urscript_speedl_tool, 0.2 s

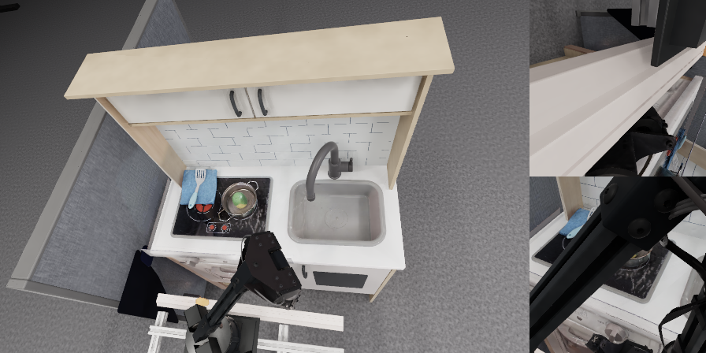R -198 818 159, -71 64 31, -65 -76 8, 52. Camera 764, -17 85 50, 98 19 0

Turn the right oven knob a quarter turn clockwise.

speedl(in_tool([0.019, -0.001, -0.024, -0.08, 0.28, 0.04]), a=5)
rq_move(0)
